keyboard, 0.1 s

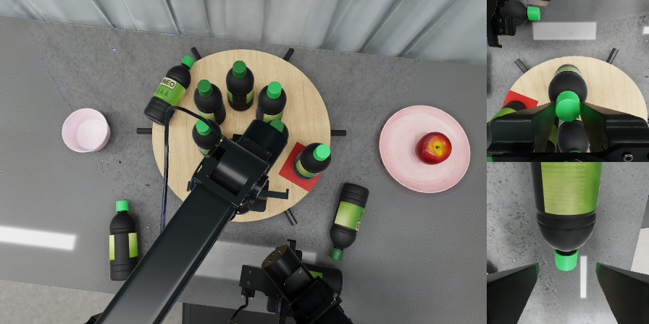R 73 771 -124, -19 98 2, -17 -1 -99, 58. L -14 620 45, -1 100 -4, -99 0 12, 29. Camera 853, -1 98 18, 100 1 0

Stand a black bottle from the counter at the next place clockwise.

L> f2 x10
